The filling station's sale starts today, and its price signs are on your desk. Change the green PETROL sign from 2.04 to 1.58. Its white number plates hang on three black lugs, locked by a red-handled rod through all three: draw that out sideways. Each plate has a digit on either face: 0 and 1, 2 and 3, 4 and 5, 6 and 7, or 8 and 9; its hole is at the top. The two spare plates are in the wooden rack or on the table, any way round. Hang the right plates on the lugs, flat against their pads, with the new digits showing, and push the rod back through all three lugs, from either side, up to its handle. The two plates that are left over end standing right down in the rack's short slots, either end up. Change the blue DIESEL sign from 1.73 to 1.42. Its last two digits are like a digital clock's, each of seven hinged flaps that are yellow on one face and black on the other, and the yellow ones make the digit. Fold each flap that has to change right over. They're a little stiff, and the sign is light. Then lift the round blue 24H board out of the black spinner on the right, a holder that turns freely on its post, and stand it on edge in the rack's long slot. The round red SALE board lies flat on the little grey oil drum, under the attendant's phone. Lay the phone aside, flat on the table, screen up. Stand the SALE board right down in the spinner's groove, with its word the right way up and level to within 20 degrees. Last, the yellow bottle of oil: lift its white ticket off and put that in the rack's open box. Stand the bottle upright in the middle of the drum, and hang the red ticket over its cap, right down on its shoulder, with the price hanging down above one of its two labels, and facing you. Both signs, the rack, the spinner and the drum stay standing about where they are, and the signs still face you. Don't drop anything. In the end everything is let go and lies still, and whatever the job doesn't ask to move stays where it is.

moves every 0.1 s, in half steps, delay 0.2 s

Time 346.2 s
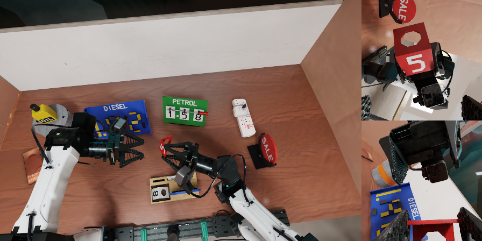C563 R482647296405486527525413542043 L468644295597523504521405523076

R480494482532484499490
R477498485528484499490
R481496486520488498490
R487488487512490499490
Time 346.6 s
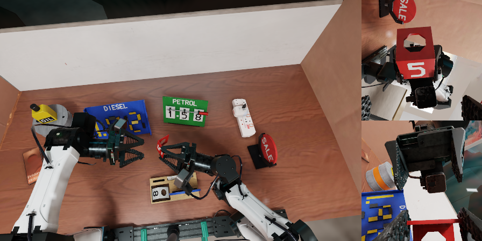C563 R480647295404483520523407529043 L468644295597523504521405523076

R492480485510492501490
R491480487508492503490
R491478489506494503490
R491480489506494503490
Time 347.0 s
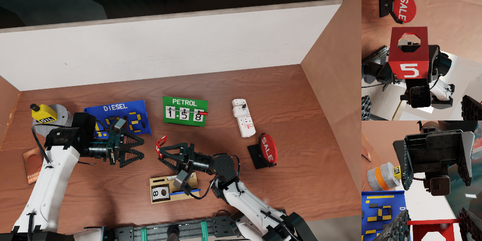C563 R480649295403484517520405525043 L468644295597523504521405524076

R493480491506494503490
R495484493504496502490
R496488496
R498494496
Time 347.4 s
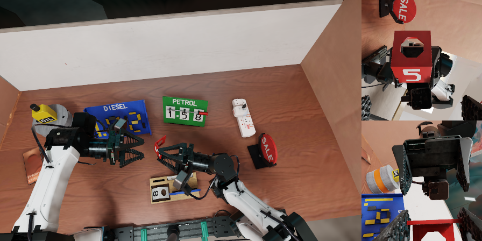C563 R479647294403483515520405524043 L468644295597523504521405524076

R500494498
R502496500
R502496500
hold
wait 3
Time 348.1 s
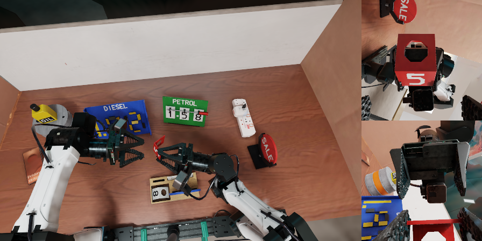C563 R478646293403482514521405523043 L468644295597523504521405524076

hold
L513498495502500498500
L525498489504500496500
L532502483
L528498479486498498500
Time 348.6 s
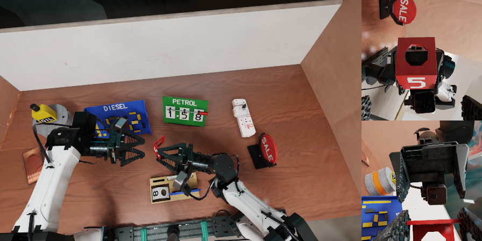C563 R478646293403482514521405523043 L469645296597523505521404519076

L522502484480496498500
L513506489480496500500
L511506489482496500500
L513502491490496501500
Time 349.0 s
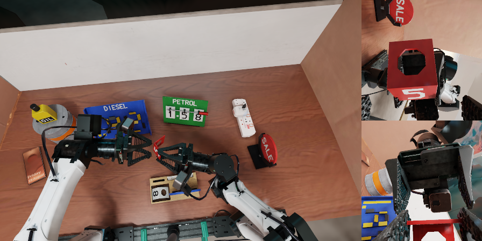C563 R478646293403482514521405523043 L474646296598521504520404517076

L515502492494498499500
L515502492492498499500
L511502491492498499500
L507502491492498501500
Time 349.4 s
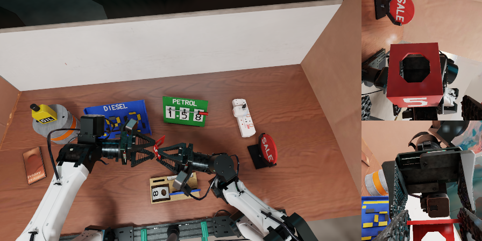C563 R478646293403482514521405523043 L477647296598521504520404520076

L501498490
L499496492
L499496494
L499496492
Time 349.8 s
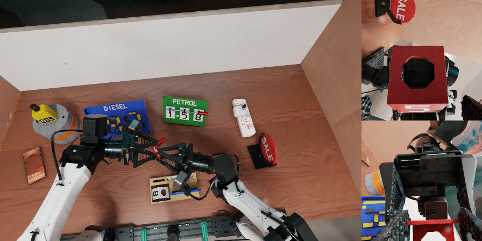C563 R478646293403482514521405523043 L478647296598521503520405524076

L499496494
L498498496
hold
hold
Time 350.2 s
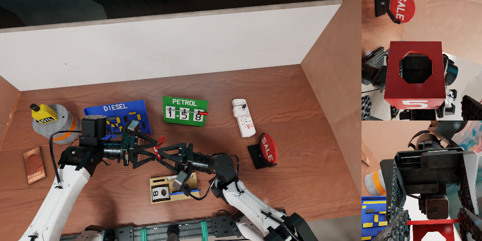C563 R478646293403482514521405523043 L478646295598522504520405524076

hold
L500500500500498500460
L500500500502498500460
L500498500500500500481
L500500500500500500493
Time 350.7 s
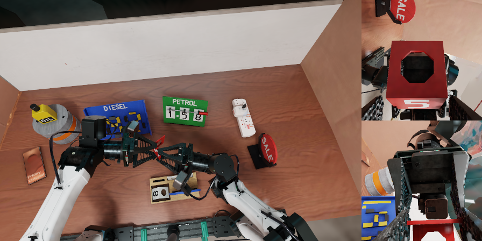C563 R478646293403482514521405524043 L478647295598522505520405524049

L500500502500500500493
L500500502500500500493
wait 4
R502508502496502500518
R506516503494502497518
R516520502492502497512 L499498506
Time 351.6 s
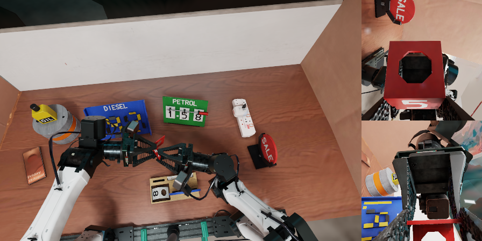C563 R478646293403482513521405524046 L478647295598522505520405524043

R524524499492502497500 L497496512
R530524497492500497500 L474496533508492505490
R531526491492498495500 L454490555517486510490
R529522489494498497500 L440488568527482513490
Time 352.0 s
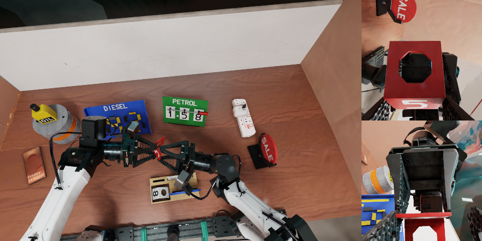C563 R480645294403481515522405523060 L478647294597522504520406526043

R532524483494494495500 L432490571535484516490
R534530484494494495500 L428494569536484520490
R536530482495492493500 L426498570540484522490
R522532482493492493500 L424502566539486526490
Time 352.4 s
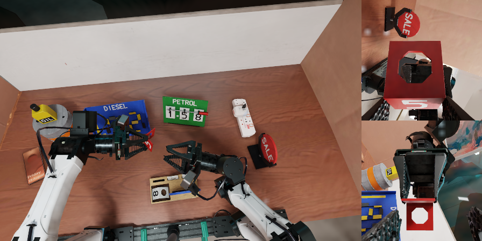C563 R486644294404479516524405520060 L469647303595528514524406525043

R510532483491492493500 L421504562535486530490
R503532486490494495500 L421506560533486530490
R503530490490496495500 L419508558533486532490
R505530494488496495500 L416510553531486533490
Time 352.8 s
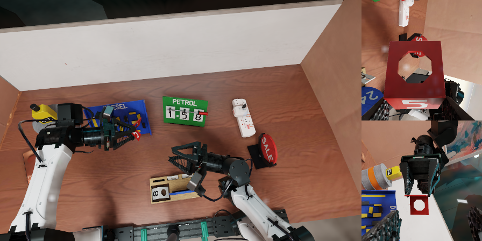C563 R489644293403479514523404519060 L457648312589537526534407514043

R505530494488498495500 L418512550527488533490
R502524496490498497500 L414512547524488535490
R500514496494498497500 L410514547522488535490
R500508500 L411512543522488535490
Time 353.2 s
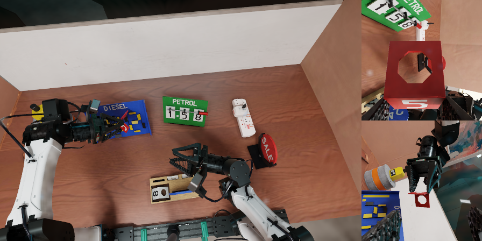C563 R489646292403481514522405521060 L445650320581546537547412506043

R500504500 L409512542520488536490
L407510540520488536490
L409508540518488536490
L408508536518486536490
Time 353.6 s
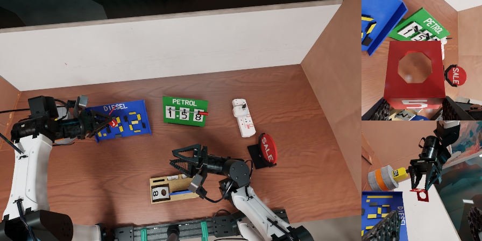C563 R489647291403482513521405523060 L433653325570555546561421502043

L403506538518486538490
L400506535516486538490
L396504533514486538490
L394506531512486539490
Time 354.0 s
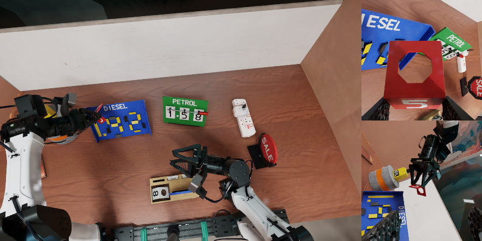C563 R489648291403482513521405523060 L420655330557562554573432501043

L394502531512484539490
L392500529512484539490
L391500524512482539490
L389500522510482539490
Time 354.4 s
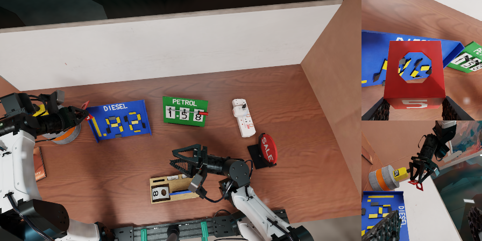C563 R489648291403482513521405523060 L406657334542568561584445504043

L387498518508482537490
L386496516506482537490
L386494516506480539490
L386486512508480539490
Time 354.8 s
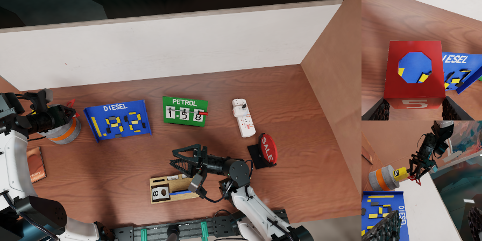C563 R489648291403482513521405523060 L391657336524571566591460509043

L387482508508478539490
L389478506506478537490
L389476506506476537490
L390476508506476535490
